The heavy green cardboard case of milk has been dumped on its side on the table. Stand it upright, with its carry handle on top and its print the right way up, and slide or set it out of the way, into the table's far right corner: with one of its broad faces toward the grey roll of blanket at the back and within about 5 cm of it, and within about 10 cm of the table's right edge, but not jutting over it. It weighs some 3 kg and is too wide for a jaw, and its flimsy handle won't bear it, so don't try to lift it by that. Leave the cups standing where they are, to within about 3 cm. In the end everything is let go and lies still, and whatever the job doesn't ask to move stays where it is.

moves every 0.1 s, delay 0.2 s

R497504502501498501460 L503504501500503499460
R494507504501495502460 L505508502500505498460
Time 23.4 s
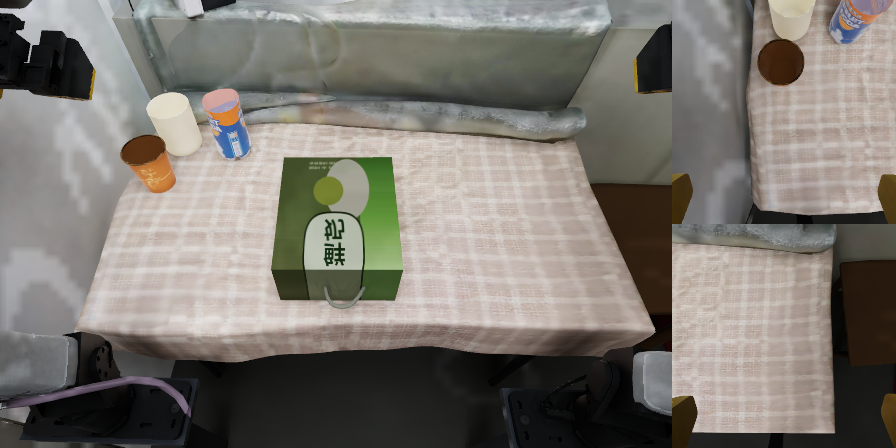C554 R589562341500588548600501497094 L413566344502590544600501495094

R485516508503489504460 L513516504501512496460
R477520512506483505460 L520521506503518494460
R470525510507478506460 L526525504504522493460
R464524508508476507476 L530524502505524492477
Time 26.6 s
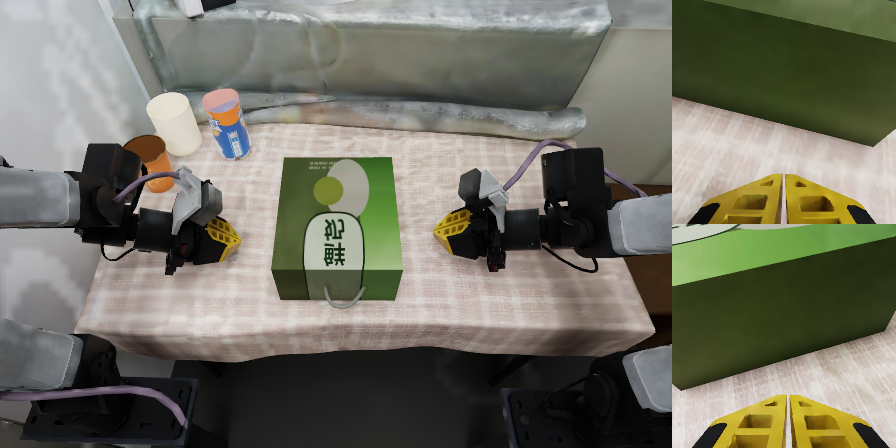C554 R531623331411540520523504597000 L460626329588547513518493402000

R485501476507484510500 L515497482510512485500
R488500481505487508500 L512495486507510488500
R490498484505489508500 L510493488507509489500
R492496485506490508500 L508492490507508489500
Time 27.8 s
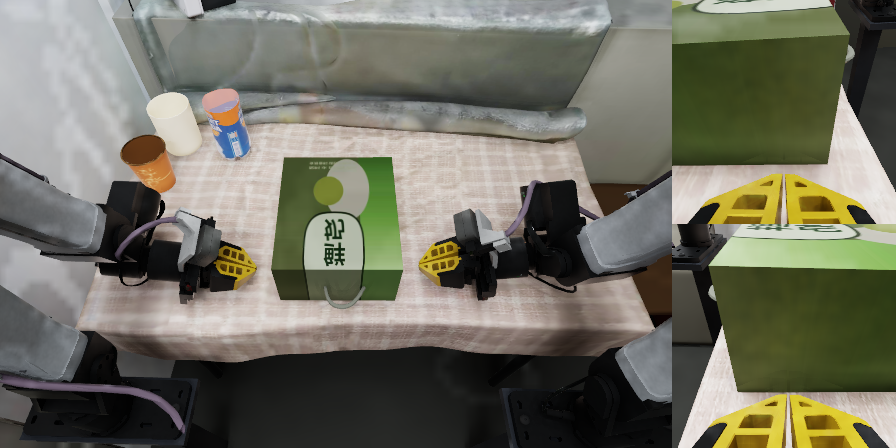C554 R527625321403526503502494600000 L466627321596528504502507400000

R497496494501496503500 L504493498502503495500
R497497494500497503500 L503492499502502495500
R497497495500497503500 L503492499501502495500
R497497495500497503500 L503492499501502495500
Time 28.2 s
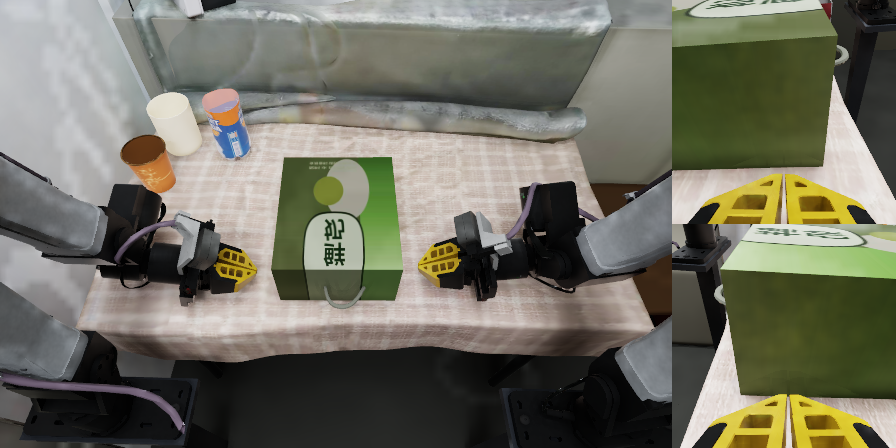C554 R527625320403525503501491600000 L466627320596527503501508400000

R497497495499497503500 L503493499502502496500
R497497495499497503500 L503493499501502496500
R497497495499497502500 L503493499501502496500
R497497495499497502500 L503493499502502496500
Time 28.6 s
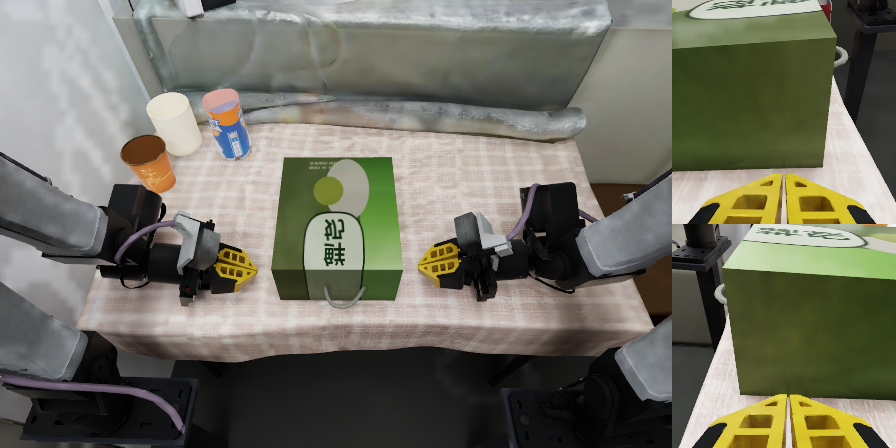C554 R527625320403524503501491600000 L466627320596527503501508400000

R497496495499497502500 L503493499502502496500
R497496496500497502500 L502493499501502496500
R497496496500497502500 L502493499501502496500
R497495497500497503500 L503493500502502496500
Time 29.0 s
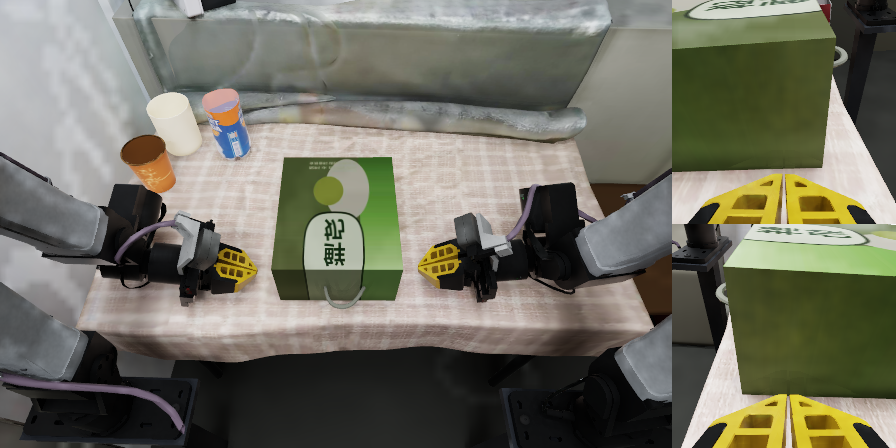C554 R527625320403525503501492600000 L466627320596527502500508400000

R497495497501497503500 L503492502503502496500
R497495497501497503500 L502492501502501496500
R497495497501497502500 L502492501502501496500
R497495497501497502500 L503493501502502496500
R497495497501497503500 L503493501502502496500
R497495498501497503500 L502492501502502496500
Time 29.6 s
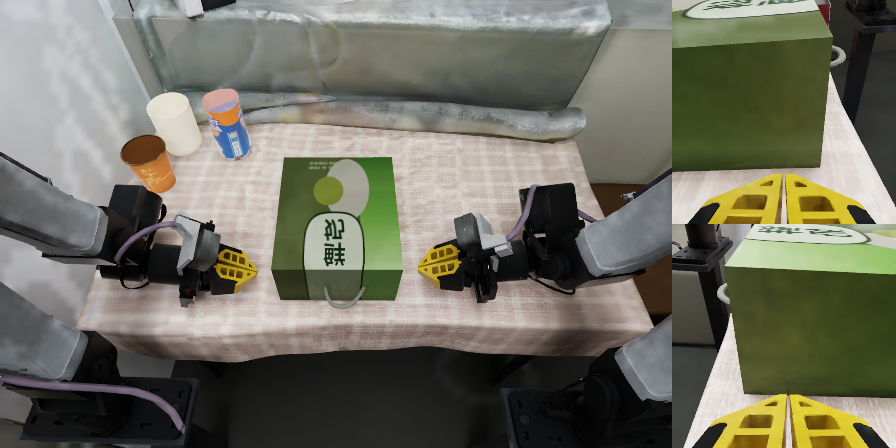C554 R527625320403525502501493600000 L466627320596527502500507400000

R497495498501497503500 L502492501502501496500
R497495497501497503500 L503492502503501496500
R497495498501497502500 L503492502502501496500
R497495498501497502500 L502493499500502496500
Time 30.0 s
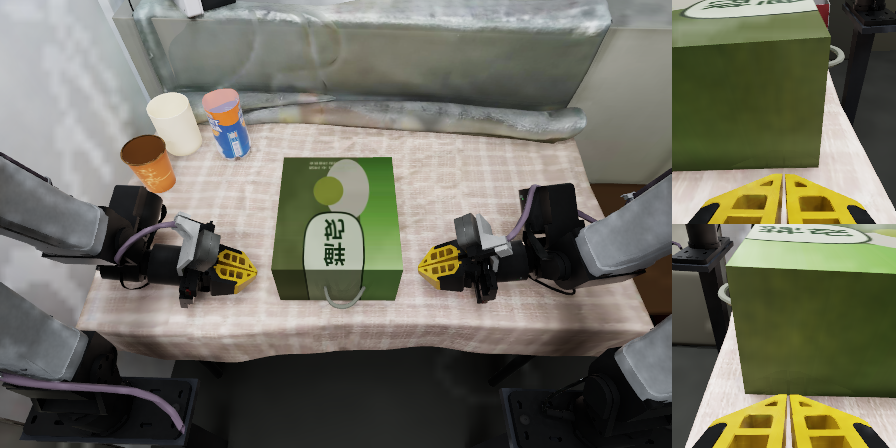C554 R527625320403525502501493600000 L466627320596527503500509400000

R497495498501497503500 L502493498500502496500
R497494499502498503500 L502492500502502496500
R497494499502497503500 L503492502503501496500
R497496497500497502500 L503492502503501496500
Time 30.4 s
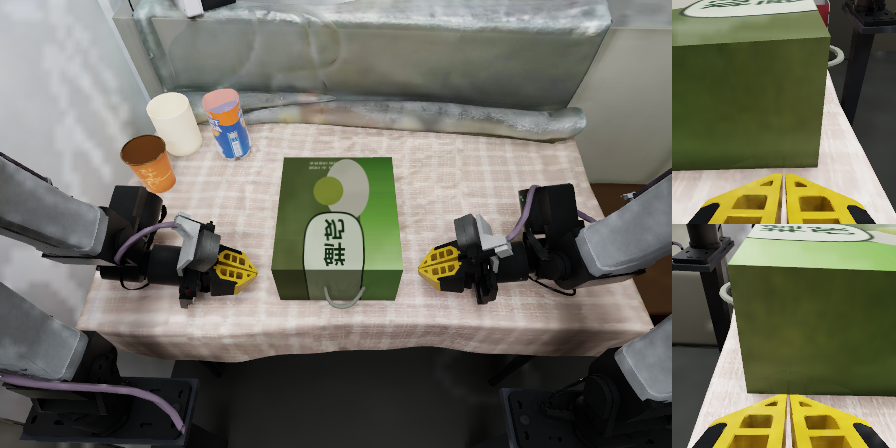C554 R527625320403524503501492600000 L466628320596527502500507400000

R497496497500497502500 L502492501501501496500
R497495498501497502500 L502493499500502496500
R497495498501498503500 L502492500501502496500
R497494499502498503500 L502492501502502496500
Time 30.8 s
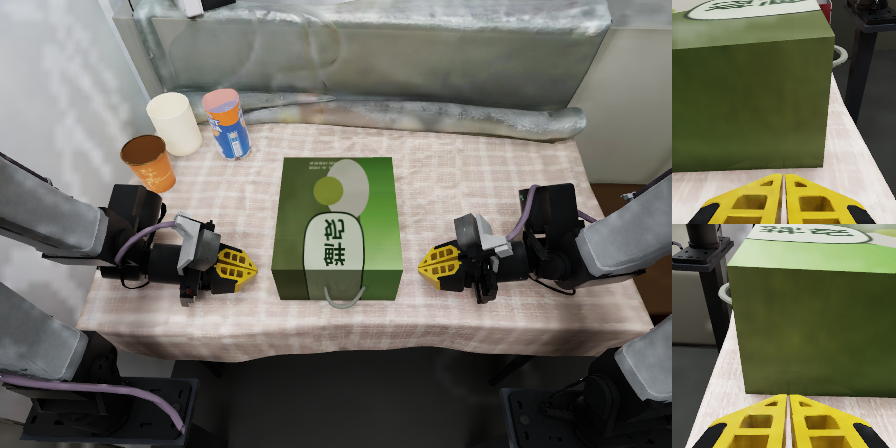C554 R527625319403525502501493600000 L466628320596527502500508400000

R497495497500497502500 L503492503503502496500
R497497495499497502500 L503492503503501496500
R497496497500497502500 L502492503503501496500
R497495498502497503500 L502492501501501496500
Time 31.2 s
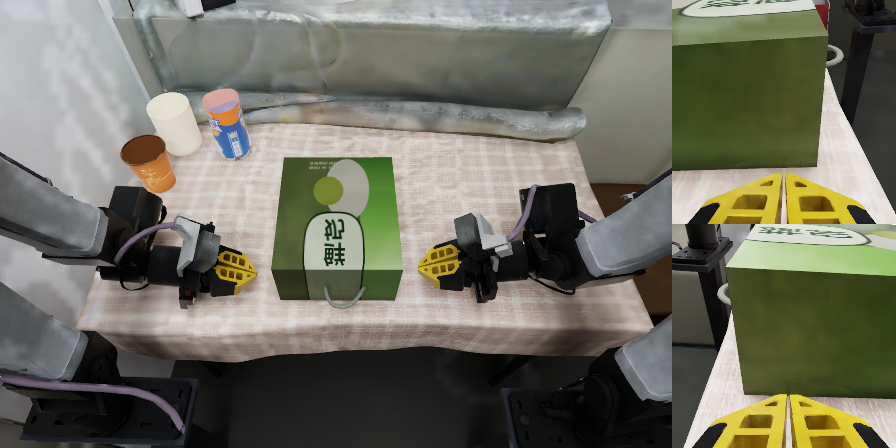C554 R527625319403525502501494600000 L466628320596527502500508400000

R497495498502497502500 L502492500501502496500
R497495498501497502500 L502492500501502496500
R497495499502497502500 L503492502502502496500
R497494499502498503500 L503492503503501496500
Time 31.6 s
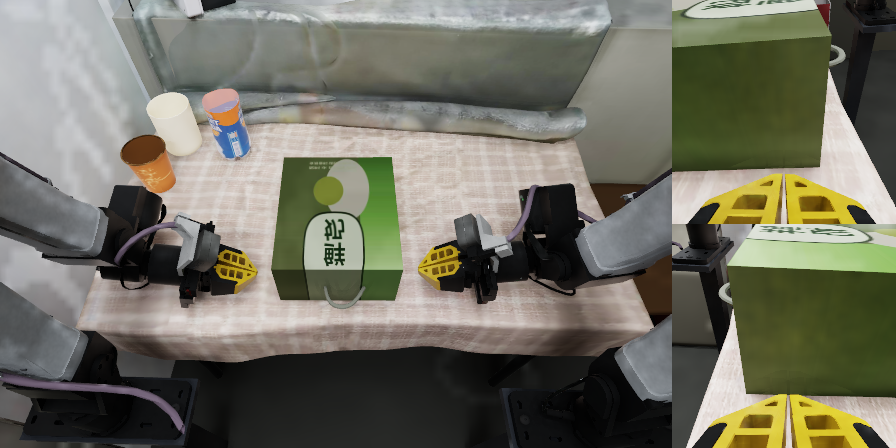C554 R527626319403525502501494600000 L466628319596527502500507400000

R497494500502498503500 L502492503502501496500
R497495498501497502500 L502492501501501496500
R497496496499497502500 L502492500501502496500
R497495498500497502500 L502492500501502496500
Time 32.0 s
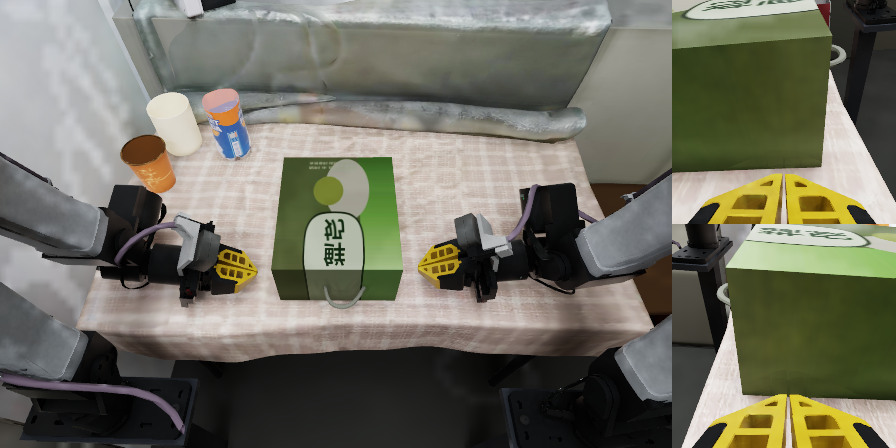C554 R527625320403524503501492600000 L466628320596527502500509400000

R497494499502498503500 L503492502502501496500
R497494499502497503500 L503491504503501496500
R497495498501497502500 L502492502501501496500
R497496497500497502500 L502492500500502496500
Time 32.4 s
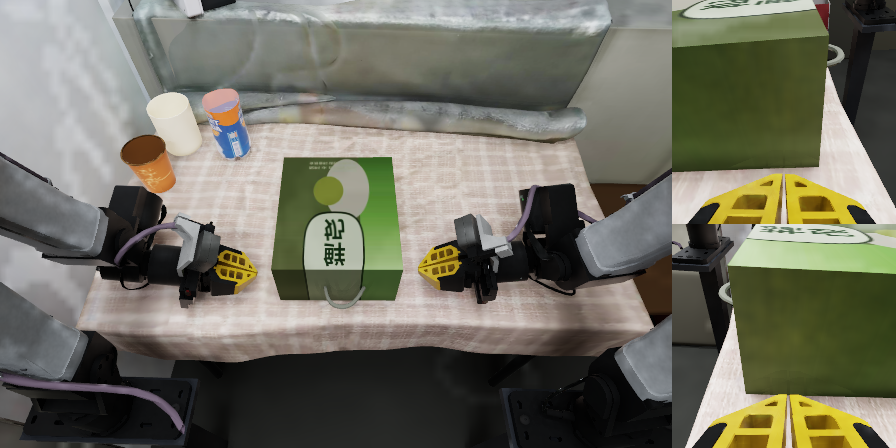C554 R527625320403525503501492600000 L466627320596527503500509400000

R497494499502497503500 L502492500501502496500
R497494499502498503500 L503492503503502496500
R497494499502498503500 L503491504504501496500
R497496497500497502500 L502492503503501496500
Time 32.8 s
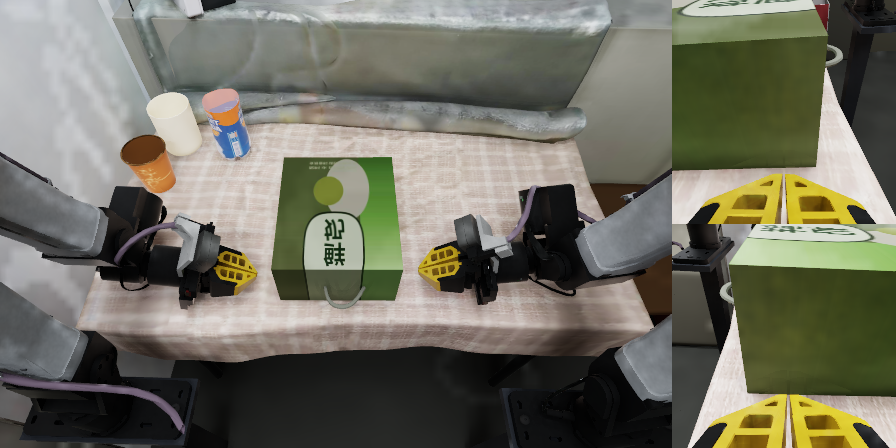C554 R527625320403524503501492600000 L466628319596527502500507400000

R497497496499497502500 L502492502501501496500
R497496497500497502500 L502492501501502496500
R497495498501497502500 L502492501501502496500
R497495498501497502500 L503492502502501496500
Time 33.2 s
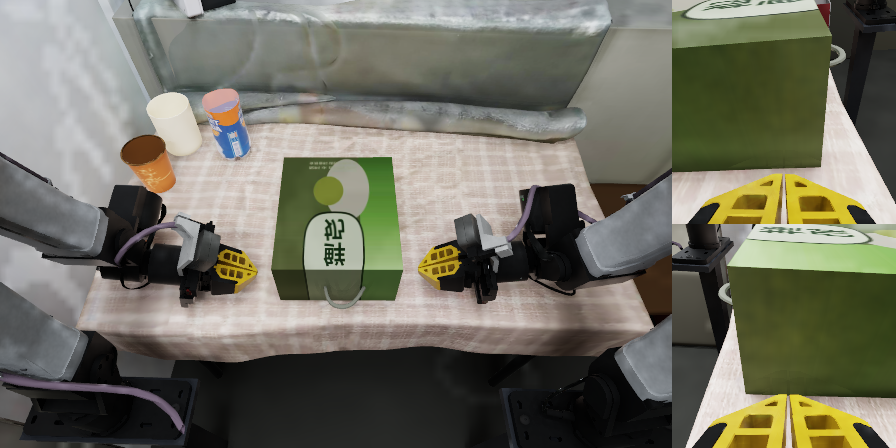C554 R527625319403525502501493600000 L466628319596527502500507400000

R497495499501497502500 L503491504503501496500
R497494500502498503500 L502492502502501496500
R497493500502498503500 L502492500501502496500
R497494499501497502500 L502492500501502496500
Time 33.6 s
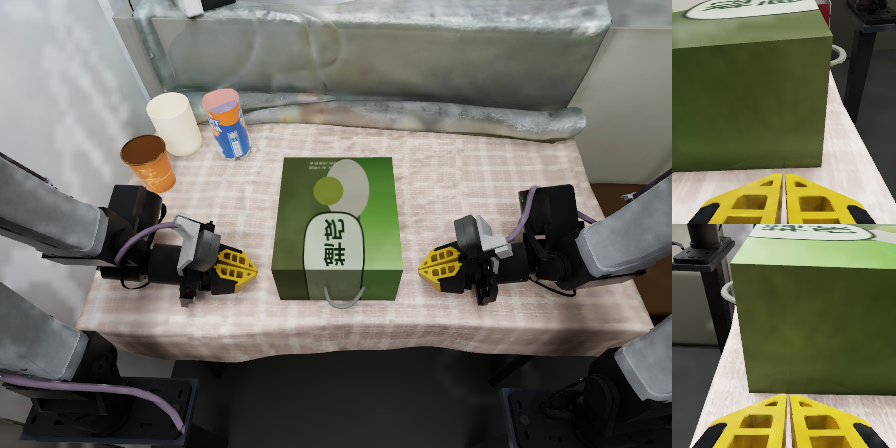C554 R527625319403525502501493600000 L466628320596527502500508400000

R497496497500497502500 L502492502502502496500
R497494499502497503500 L503491504503501496500
R497493500503498503500 L503491504503501496500
R497494500502498503500 L502492503502501496500
